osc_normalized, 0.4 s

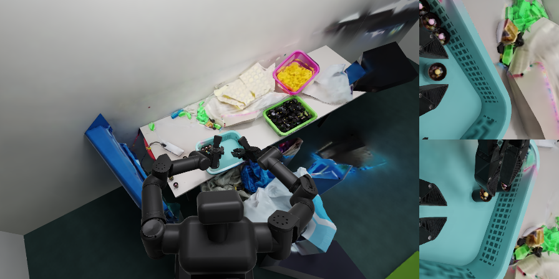R 590 -136 71, 45 50 -74, 74 -67 0, 17. L 616 -25 83, 70 -14 -70, -20 -98 0, 38. Camera -103 25 1388, 51 0 -86, 1 -100 0

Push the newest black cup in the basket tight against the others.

[0.007, 0.046, -0.028, 0.000, 0.000, 0.000, 0.70, -0.069, 0.199, 0.188, -0.008, 0.008, 0.065, 0.30]
